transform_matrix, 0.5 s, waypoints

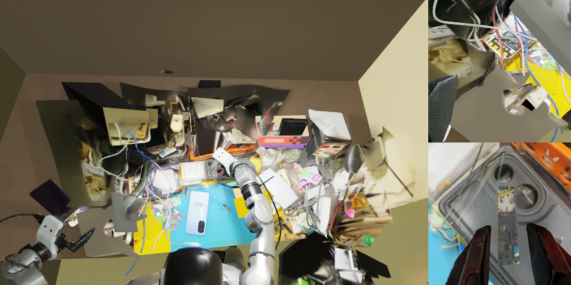R 404 -57 47, 26 46 -85, 81 -58 -6, 24. L 161 346 257, 70 -41 -59, -49 -87 3, 82. Camera 63 -18 1055, 41 -1 -91, 2 -100 2
right matrix: 0.516 0.815 0.264 0.404 0.676 -0.577 0.458 -0.057 0.525 -0.058 -0.849 0.047; gripper: 0.024
left matrix: 0.524 -0.491 0.696 0.161 -0.266 -0.871 -0.414 0.346 0.809 0.032 -0.587 0.257; gripper: 0.082

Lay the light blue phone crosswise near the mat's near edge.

right matrix: 0.634 0.703 0.322 0.359 0.577 -0.707 0.408 -0.053 0.515 -0.073 -0.854 0.067; gripper: 0.082
